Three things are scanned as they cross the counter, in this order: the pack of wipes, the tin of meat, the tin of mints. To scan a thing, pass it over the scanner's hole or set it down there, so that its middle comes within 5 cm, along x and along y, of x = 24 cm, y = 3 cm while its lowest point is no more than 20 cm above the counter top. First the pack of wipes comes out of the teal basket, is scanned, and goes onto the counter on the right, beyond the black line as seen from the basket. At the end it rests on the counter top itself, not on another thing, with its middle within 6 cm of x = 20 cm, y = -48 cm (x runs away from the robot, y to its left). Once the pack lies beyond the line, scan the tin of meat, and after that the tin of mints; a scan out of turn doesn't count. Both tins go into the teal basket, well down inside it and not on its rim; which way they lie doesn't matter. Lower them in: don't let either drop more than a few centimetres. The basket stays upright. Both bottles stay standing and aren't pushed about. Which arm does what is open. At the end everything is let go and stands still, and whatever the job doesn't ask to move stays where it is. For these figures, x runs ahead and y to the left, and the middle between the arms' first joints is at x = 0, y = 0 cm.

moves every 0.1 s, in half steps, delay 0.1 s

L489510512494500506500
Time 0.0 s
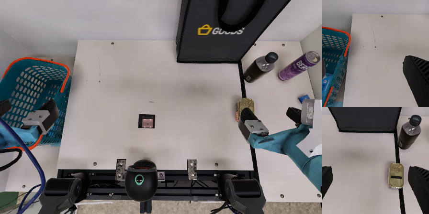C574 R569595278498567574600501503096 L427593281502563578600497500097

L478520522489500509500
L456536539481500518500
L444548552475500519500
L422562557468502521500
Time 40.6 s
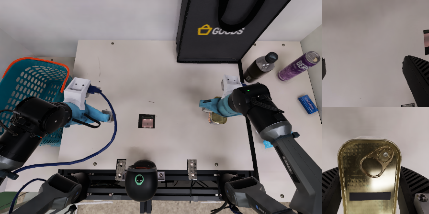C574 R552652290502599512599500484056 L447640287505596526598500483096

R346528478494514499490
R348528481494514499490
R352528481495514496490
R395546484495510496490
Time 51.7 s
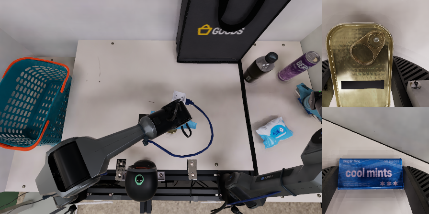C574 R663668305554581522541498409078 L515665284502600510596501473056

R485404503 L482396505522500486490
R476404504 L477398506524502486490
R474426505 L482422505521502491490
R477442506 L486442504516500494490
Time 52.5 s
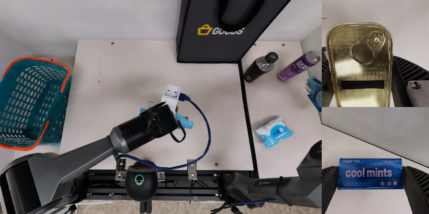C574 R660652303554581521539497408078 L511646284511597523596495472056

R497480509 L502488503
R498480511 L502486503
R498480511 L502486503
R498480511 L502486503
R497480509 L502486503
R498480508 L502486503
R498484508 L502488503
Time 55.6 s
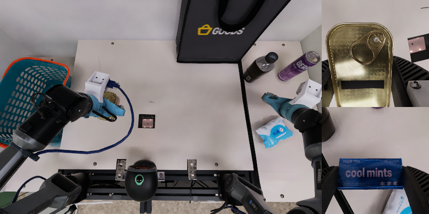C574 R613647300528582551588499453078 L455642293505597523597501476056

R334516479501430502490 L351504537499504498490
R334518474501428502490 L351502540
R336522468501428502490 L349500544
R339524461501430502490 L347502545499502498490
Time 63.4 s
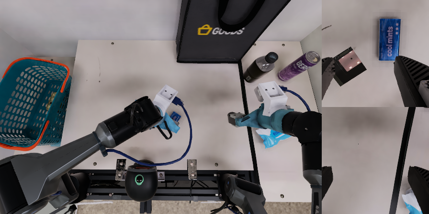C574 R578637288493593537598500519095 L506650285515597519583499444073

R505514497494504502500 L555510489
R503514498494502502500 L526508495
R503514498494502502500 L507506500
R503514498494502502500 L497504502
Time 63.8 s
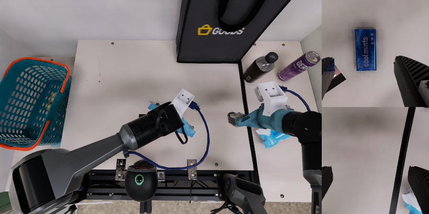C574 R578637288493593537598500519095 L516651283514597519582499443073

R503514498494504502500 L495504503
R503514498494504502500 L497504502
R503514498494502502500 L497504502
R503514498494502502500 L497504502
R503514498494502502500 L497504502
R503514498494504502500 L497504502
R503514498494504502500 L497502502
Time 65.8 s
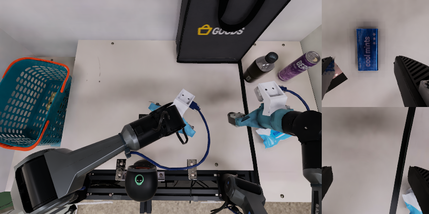C574 R579638288493593536598500519095 L516651284512597520582501443073

R502508499
R502504499
hold
hold
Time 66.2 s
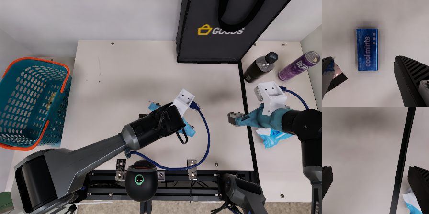C574 R579639288493593535598501518095 L516651284512597520582501443073

hold
L502516503497500502500
L503530505492500506500
L504554507484500508500
L506570506479500512500
L503572505481500511500
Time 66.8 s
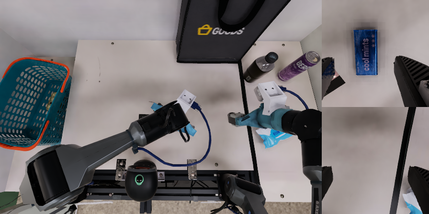C574 R579639288493594534598501518095 L517657285508598516582502443073

L501568502484500508500
L500550500491500504500
L503536501
L504518502
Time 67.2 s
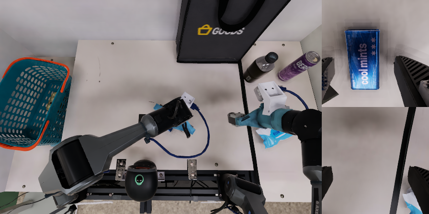C574 R579639288493594534598501518095 L516667285502600508582503443073

L503510501
L500506500
L500506500
L499506498
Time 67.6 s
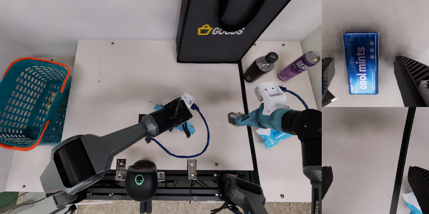C574 R579639288493594534598501518095 L517669285503600508582503443073

hold
hold
hold
hold
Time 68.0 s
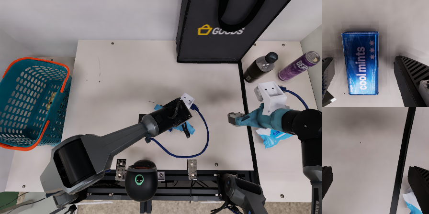C574 R579639288493594534598501518095 L517669285503600508582502443073

hold
hold
hold
hold
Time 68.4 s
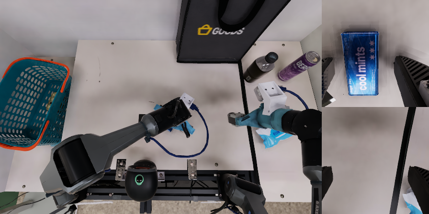C574 R579639288493594534598501518095 L517669285503600507582502443073

L501500502500500500460
L501500502500500500460
L500498500500500500460
L500500500500500500460
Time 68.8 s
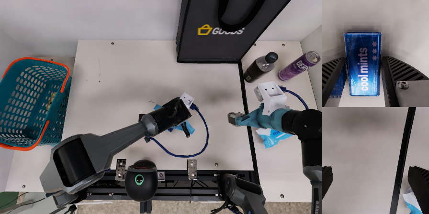C574 R579639288493594534598501518095 L517669285503600507582501443040

L500500500500500500461
L500498500500500500461
L500498500500500500461
L500482500
L500464500501500497490
L493434500507500493490
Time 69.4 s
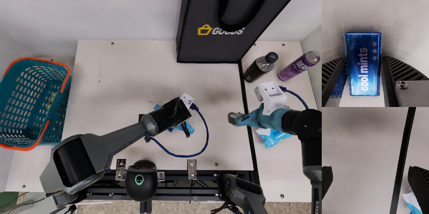C574 R579639288493594534598501518095 L517669285503600507582501443040

L489404502511500488490
L481394503516500487490
L474400501516502487490
L472426502514502493490
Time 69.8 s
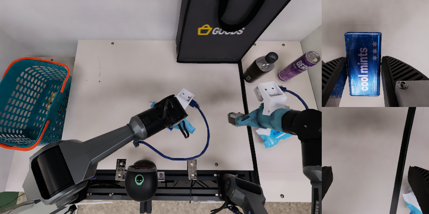C574 R579639288493594534598501518095 L516656285511599512582498443040

L477446501511502495490
L485468503506500498490
L489482502
L492490503
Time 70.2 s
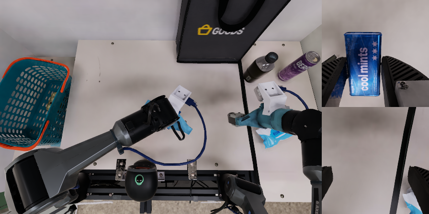C574 R579639288493594534598501518095 L514648285515597517582497443040

L492490503
L492490503
L492490503
L494490502
L494490502
L497492502
L497492502
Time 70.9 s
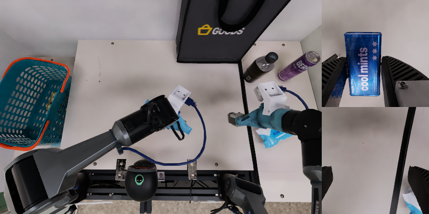C574 R579639288493594534598501518095 L513648285514598517582498443040

L497492502
L497492502
L497492502
L497492502
L497492502
L499494503
L499494503
L499494503
L499494503
L499494503
L501494502
L501494502
L501494502
L501494502
L501494502
L482494502
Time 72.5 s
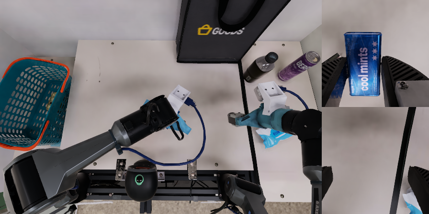C574 R579639288493594534598501518095 L512647285514598517582499443040

L461494502501498502490
L423494501499494503490
L397496501499492503490
L370496503499490503490
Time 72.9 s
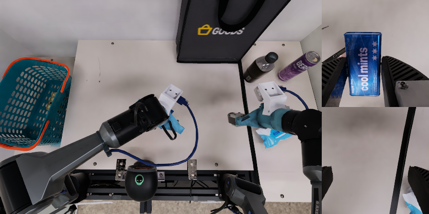C574 R579639288493594534598501518095 L504645285513598518583499445040

L354496504501490502490
L344498504500490500490
L342500502502490499490
L344500501501490497490
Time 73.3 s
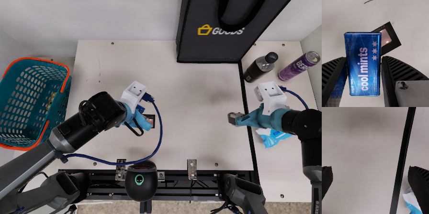C574 R579639288493594534598501518095 L474643286509598519587502451040

L345500503501490497490
L348500503501492497490
L350502499501492497490
L356502497501494497490
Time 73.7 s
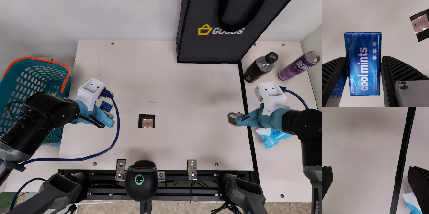C574 R579639288493594534598501518095 L446642287509597522591501458040

L361504497501494497490
L361504501502494499490
L359504505504492499490
L354502504506492501490
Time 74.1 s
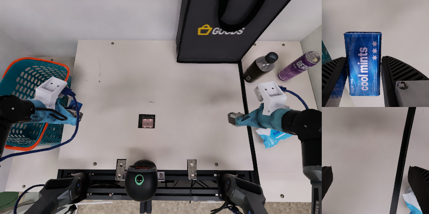C574 R579639288493594534598501518095 L423641287507597524593502464040

L349502505506490501490
L345504503506490501490
L344506501504490502490
L345510505504490502490
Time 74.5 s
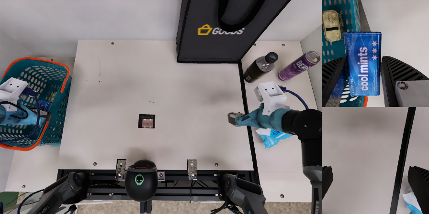C574 R579639288493594534598501518095 L396641287502596527596506471040

L344514511502490503490
L362554513498490501490
L380592511493492500490
L425634507485496496490
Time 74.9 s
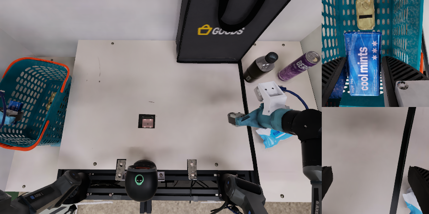C574 R579639288493594534598501518095 L371645287498596527597508477040

L462658504481500493490
L488670501478502493490
L502678499478502493490
L506672501482502495490
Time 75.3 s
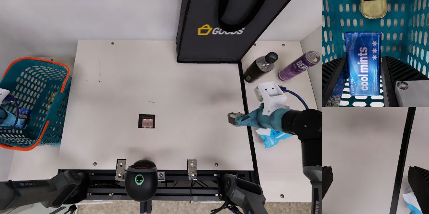C574 R579639288493594534598501518095 L363670287501599516597503477040

L506664501486500497490
L506638501492500498490
L504616499
L504584499
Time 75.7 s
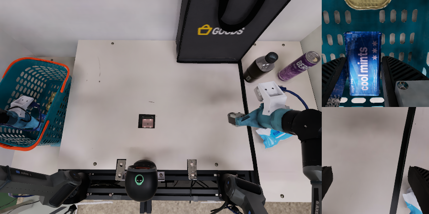C574 R579639288493594534598501518095 L364694287503600509597499476040

L507562500
L510538501
L512524499
L513516498
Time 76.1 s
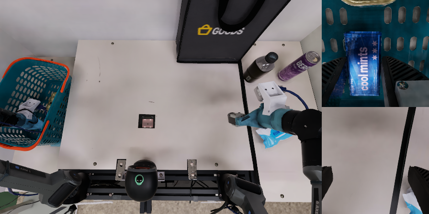C574 R579639288493594534598501518095 L363702287502600509597500475040

L515514497
L515514497
L515514497
L515514497
L515514497
L515514497
L512512497
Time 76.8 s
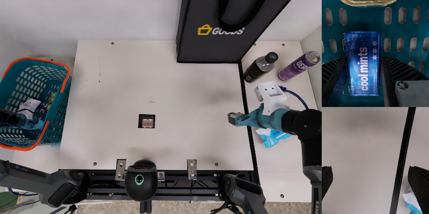C574 R579639288493594534598501518095 L363703287502600509597500476040

L509508499
L503504501
hold
hold
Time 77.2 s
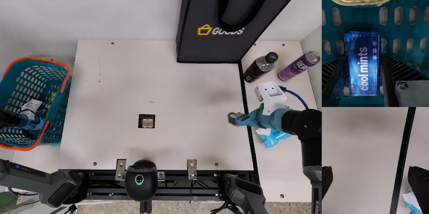C574 R579639288493594534598501518095 L364704287503600508597499476040

L500500500500498500540
L500500500500498500540
L500480500500500500540
L500462500500500500522
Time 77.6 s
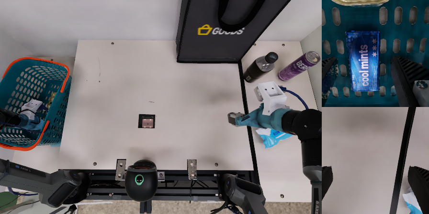C574 R579639288493594534598501518095 L364704287503600508597499476072

L500426500502500499507
L500396500
L499364498508500497500
L496346498514500496500
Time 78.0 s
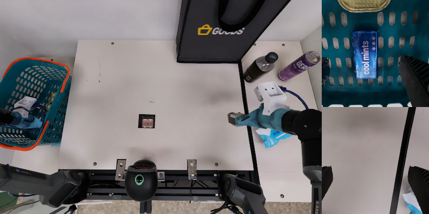C574 R579639288493594534598501518095 L365693288504599510597499475086

L498334497518500495500
L499330498522500493500
L502334499526498495500
L503336498528498498500
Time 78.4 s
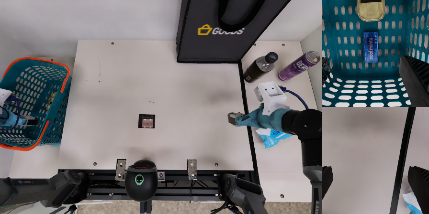C574 R579639288493594534598501518095 L363663288506597522597500476086

L503358498528496505500
L503376498527494511500
L503408501522494512500
L502430499517494511500
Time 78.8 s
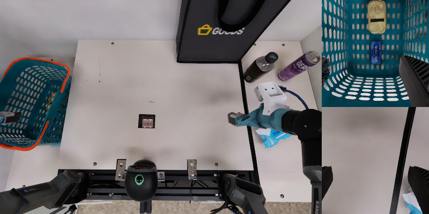C574 R579639288493594534598501518095 L363644289501594535598507479086

L502458499511496505500
L501476497
L501488497
L501490497
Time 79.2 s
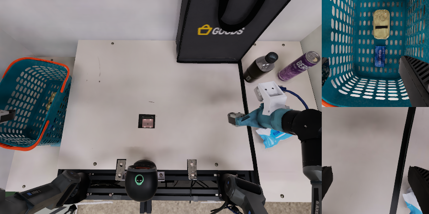C574 R579639288493594534598501518095 L363638289498591540598511481086

L501490497
L501490497
L501490497
L499490498
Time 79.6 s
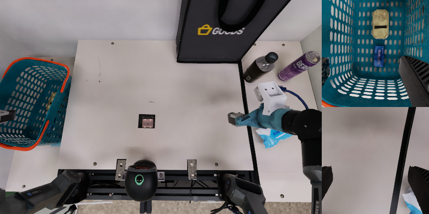C574 R579639288493594534598501518095 L364638289498591540598511481086

L499492498
L499496498
hold
hold
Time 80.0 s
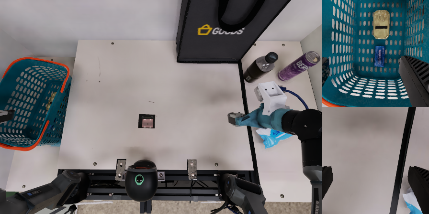C574 R579639288493594534598501518095 L363637288498591541598511482086

hold
hold
hold
hold
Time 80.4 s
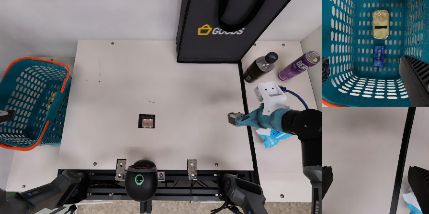C574 R579639288493594534598501518095 L364637288498591541598511481086

hold
hold
hold
hold
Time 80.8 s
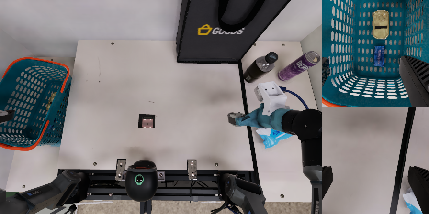C574 R579639288493594534598501518095 L364637288498591541598511482086

hold
hold
hold
hold
